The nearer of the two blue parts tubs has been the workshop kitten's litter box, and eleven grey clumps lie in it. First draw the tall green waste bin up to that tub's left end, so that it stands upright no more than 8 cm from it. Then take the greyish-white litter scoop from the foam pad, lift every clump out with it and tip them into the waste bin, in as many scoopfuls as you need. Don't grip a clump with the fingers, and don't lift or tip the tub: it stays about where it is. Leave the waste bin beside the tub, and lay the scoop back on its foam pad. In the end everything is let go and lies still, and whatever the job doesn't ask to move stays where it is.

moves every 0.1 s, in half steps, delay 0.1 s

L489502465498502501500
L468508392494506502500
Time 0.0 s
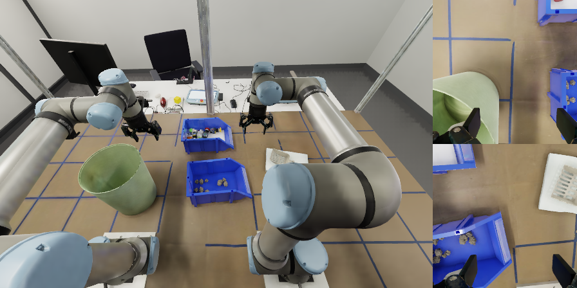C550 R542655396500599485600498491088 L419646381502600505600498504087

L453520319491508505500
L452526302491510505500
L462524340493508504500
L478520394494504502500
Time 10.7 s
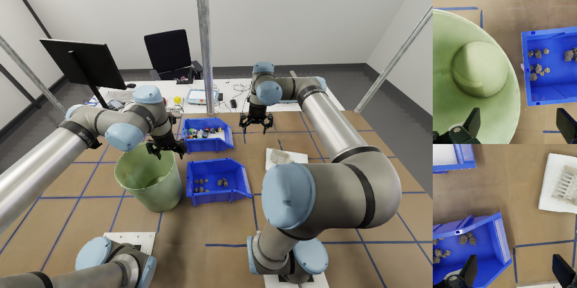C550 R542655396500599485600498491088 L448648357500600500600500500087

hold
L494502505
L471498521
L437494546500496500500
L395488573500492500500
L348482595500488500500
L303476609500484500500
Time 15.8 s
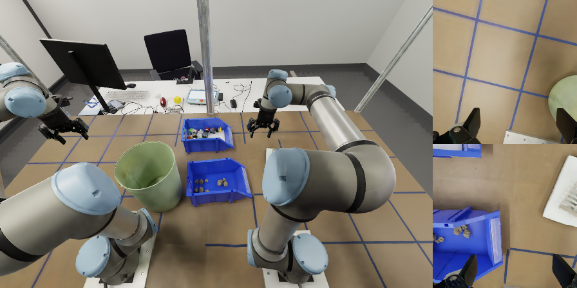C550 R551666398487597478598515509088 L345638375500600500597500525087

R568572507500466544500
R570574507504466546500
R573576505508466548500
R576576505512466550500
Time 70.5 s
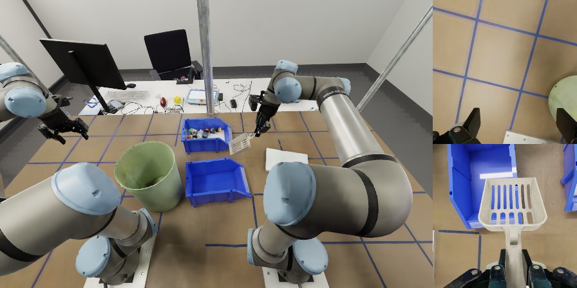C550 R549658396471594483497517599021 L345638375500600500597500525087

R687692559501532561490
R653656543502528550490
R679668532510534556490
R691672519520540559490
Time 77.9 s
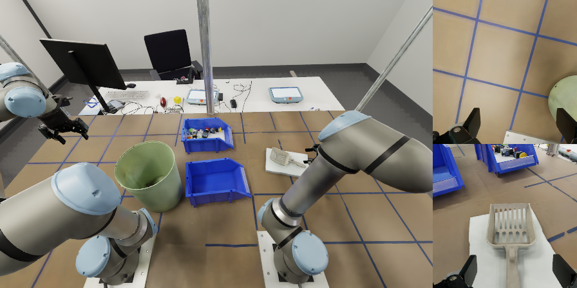C550 R617703397423555533540500592088 L345638375500600500597500525087

done
